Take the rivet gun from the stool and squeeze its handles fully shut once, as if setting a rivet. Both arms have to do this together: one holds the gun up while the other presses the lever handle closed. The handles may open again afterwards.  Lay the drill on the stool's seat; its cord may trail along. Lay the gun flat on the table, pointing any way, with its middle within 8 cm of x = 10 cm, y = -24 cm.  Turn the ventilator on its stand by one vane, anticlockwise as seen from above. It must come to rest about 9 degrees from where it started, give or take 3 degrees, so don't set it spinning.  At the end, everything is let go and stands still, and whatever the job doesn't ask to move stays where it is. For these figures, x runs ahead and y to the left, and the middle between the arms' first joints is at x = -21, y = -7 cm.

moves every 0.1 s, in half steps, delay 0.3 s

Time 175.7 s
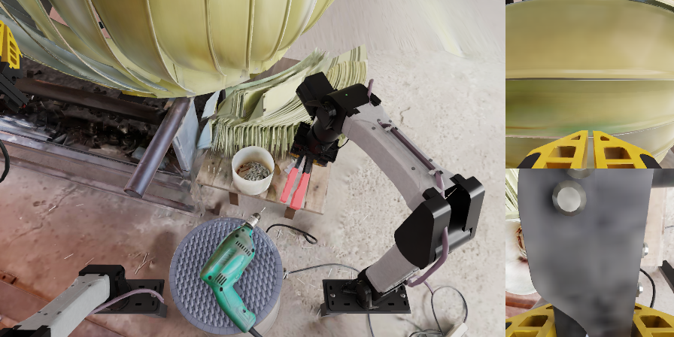C560 R536666355488598516593517468035 L423560335504492600496400493002

R520578515490498487490 L492558545477496507500
R524592517488498486490 L494558546477496507500
R521578509488496486490 L494558546477496507500
R520578505487498490490 L494558546477496507500
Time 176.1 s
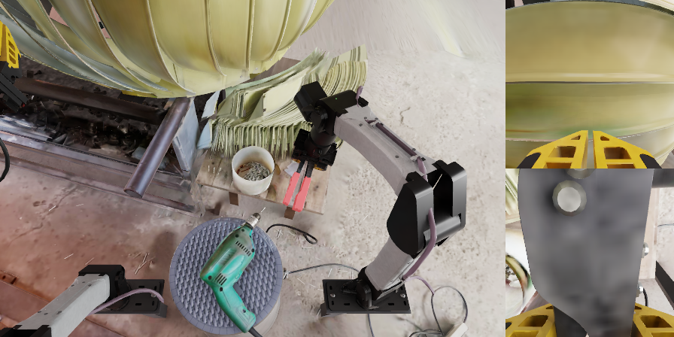C560 R540677357494599511594509466035 L422560335502493600496400493002

R516578504489498494490 L494558546477496507500
R520594503487500494490 L494558546477498507500
R517578494485498494490 L496558546477498507500
R509574489488496496490 L496558546477498507500
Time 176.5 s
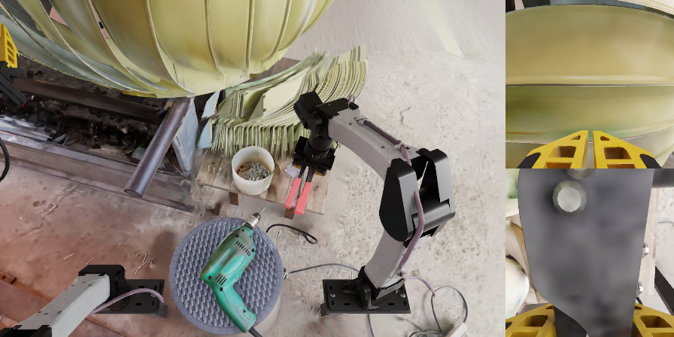C560 R543688359498600505593504464035 L422560335501493600496400493002

R503568490496496499490 L496558546477498507500
R501556492 L496558546477498507500
R504554486492496497490 L496558546477498507500
R501552492494496497490 L498558546477498507500
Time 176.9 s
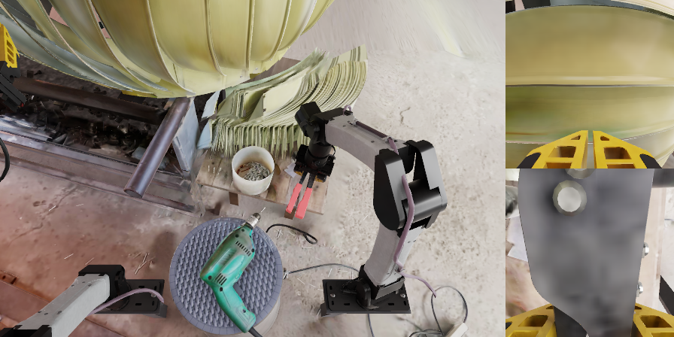C560 R545699359500600502593501463035 L422560335501493600496400493002

R501548496494496497490 L498558546477498507500
R501546492492496497490 L496558546477498507500
R501534492494496497490 L496558546477498507500
R501526494496496497490 L496558546477498507500
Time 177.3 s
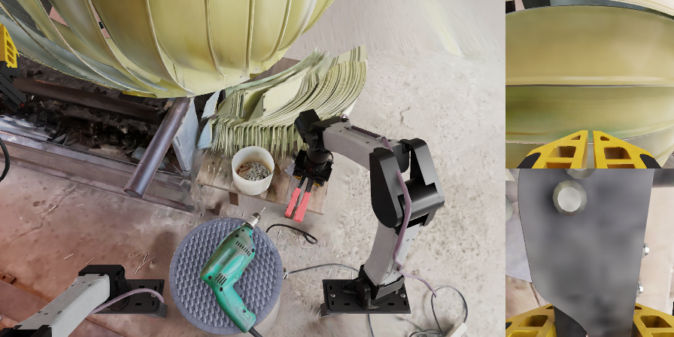C560 R545705359499600502593501463035 L422560335501493600496400493002

R494516499496496497514 L496558546477498507500
R489510505496496497513 L496558546477498507500
R485508508496496497511 L498558546477498507500
R485510508 L497552540479500507500
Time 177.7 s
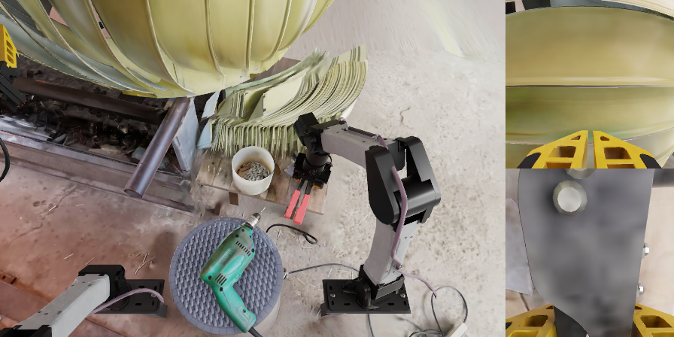C560 R545707358500600501593500463035 L422560335501493600496400493002

R485514504494496497524 L497534526487500506500
R479514505496496497524 L500522512493500507500
R477518503496496497511 L501518506495500505500
R478522499494496497524 L501516504495500505500
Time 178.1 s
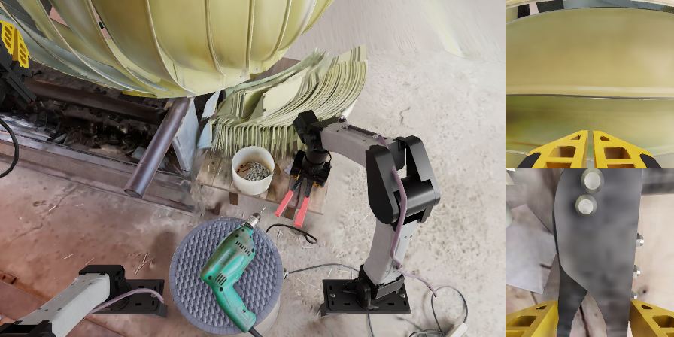C560 R544706360499600502593502463059 L421565340500500600496400500002

R480522497492498497524 L500512502495500505500
R484522498492498497511 L500512502497500506500
R486522496494498497500 L500510502497500506500
R488524496495498495500 L502512502497500506500
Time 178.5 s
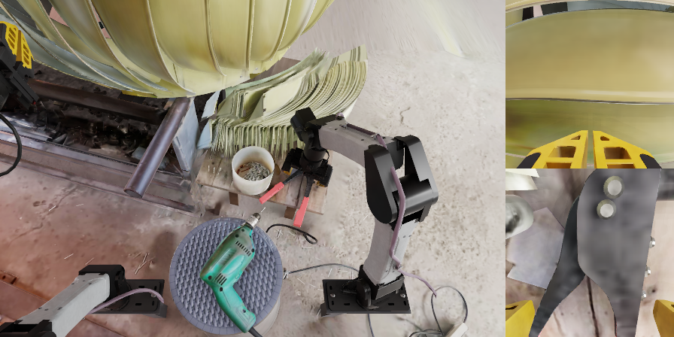C560 R543705361498600503593502464088 L421566340500501600497400501002

R491524495493498495500 L502510502497500506500
R491524495492498497500 L500510502497500506500
R491524495494498497500 L500510502497500506500
R491524495494498497500 L500510500497500506500
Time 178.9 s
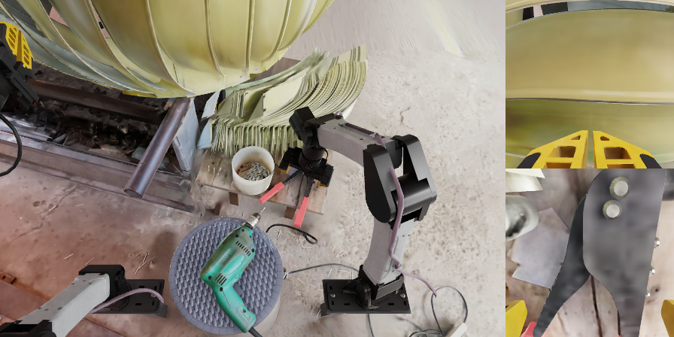C560 R542705361499600502593502463093 L421566340500501600497400501002

R493524493495498495500 L502510500497500506500
R493524493493498495500 L502510502497500506500
R493524493492498497500 L500510500497500506500
R491524495494498497500 L500510500497500506500
R491524495494496497500 L500510500497500506500
R493524493495496495500 L500510502497500506500
R493524493493496495500 L500510502497500506500
R493524493493496495500 L500508500497500506500
R491524495494496497500 L502508500
R491524495494498497500 L502508500
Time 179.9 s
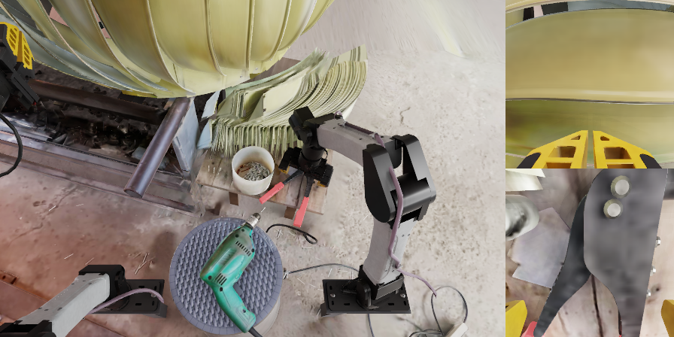C560 R542705361499600502593502463093 L421567341500501600497400501002

R493524493494498497500 L500508500
R493524493493496495500 L500508502
R493524493493496495500 L500508500
R491524495494496497500 L500508500
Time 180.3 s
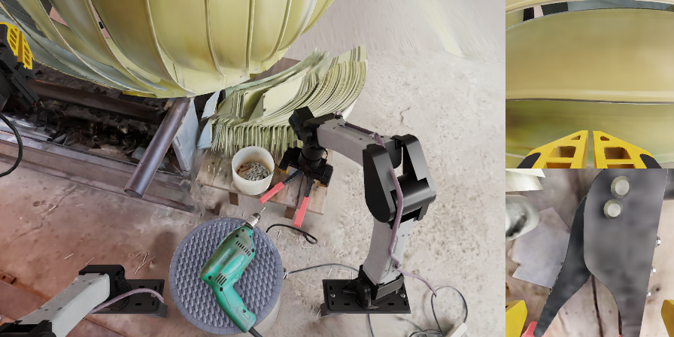C560 R542705361499600502593502463093 L421567341500501600498400501002

R491524495494496497500 L500508500
R493524493494496497500 L500508502
R493524493493496495500 L500508500
R493524491493496495500 L500508500
R491524495494496497500 L500508502
R491524495494496497500 L500508502
R497510492494496497500 L512510514498506502500
R504496488493496495500 L527512526498512502500
R501484492494496497500 L526514534498510502500
R496472501 L517516541496506501500
R493446509 L509518540494502501500
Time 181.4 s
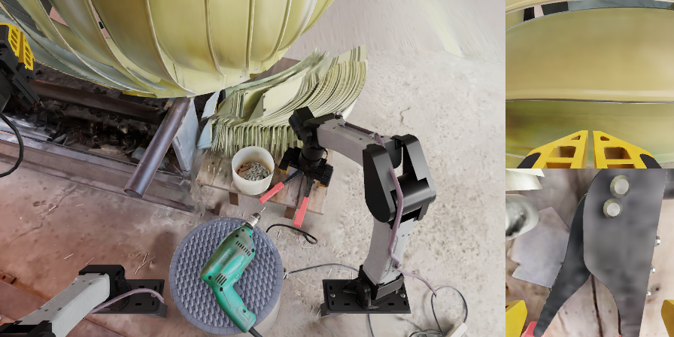C560 R542705361499600501593501463093 L422567341501501600499400501002

R491424509 L505514535
R493410509508496501500 L505512527
R495408505508496503500 L503506523
R496430501506496501500 L502506518
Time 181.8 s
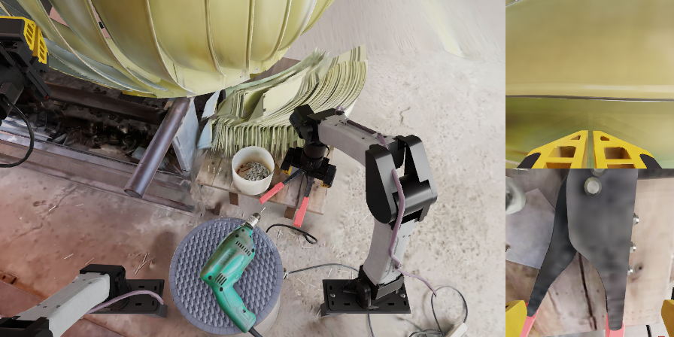C560 R543698358501600496593498463093 L425568346506502600499400502002

R496434501504496501500 L503514521496502501500
R500430498 L505520525494502501500
R498438502 L505520525494502501500
R497430504508496503500 L505524527492502503500
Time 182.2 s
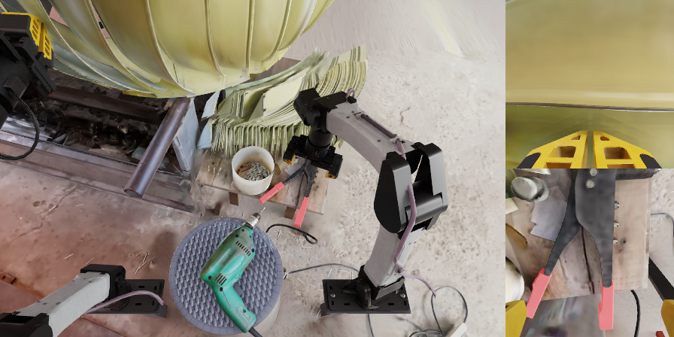C560 R543685358500600498593499463093 L425568348505502600499400502002

R500424500506496501500 L506528531490502503500
R502436500 L508530533490504503500
R497462508506496503500 L509538541488504502500
R497486508 L512548550484504502500
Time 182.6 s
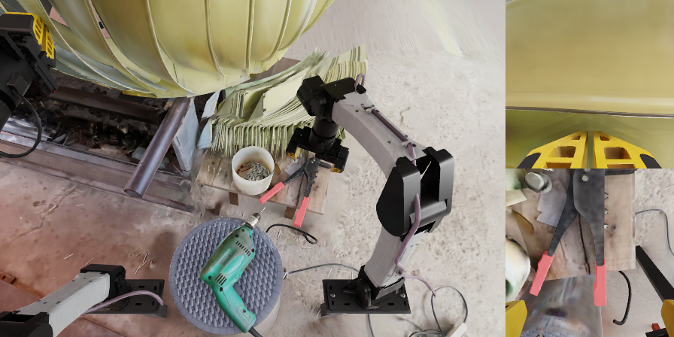C560 R544674356501600497593498463093 L425569349505503600499400503002

R497500506 L513554558482506502500
R497500506 L514560564479506503500
R497502506 L522560561479510503500
R497502506 L528560560479512503500
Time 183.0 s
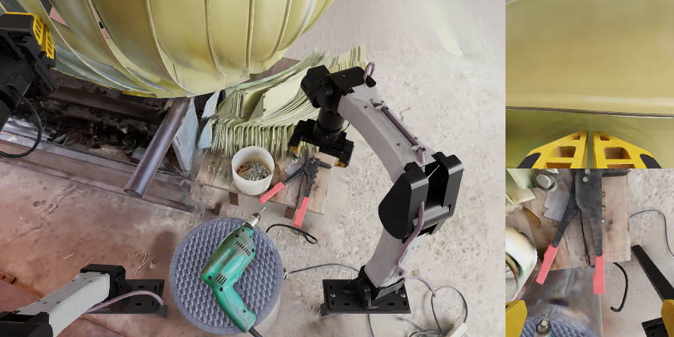C560 R544667356500600500593500463093 L425569349505503600499400503002

R497502506 L537562559479516503500
R497502506 L545562558479518503500
R497502506 L555562558479520503500
R499502504 L561562556479522503500
R500504502 L565564557479522503500
R500506502 L567564557479524505500
